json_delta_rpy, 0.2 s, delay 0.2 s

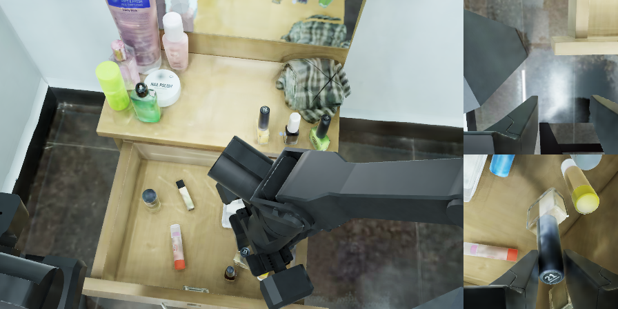R 105 -55 -18, -12 28 -95, -86 -51 -4, 13. L 2 201 100, 14 1 -99, 1 -100 -1, 32. Camera -75 -60 684, 43 6 -90, 14 -99 0

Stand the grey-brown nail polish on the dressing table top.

{"right": {"position": {"x": 40.3, "y": 8.8, "z": 25.8}, "rotation": {"roll": 0.4, "pitch": 0.4, "yaw": -5.6}, "grip": 0.08}, "left": {"grip": 0.39}}
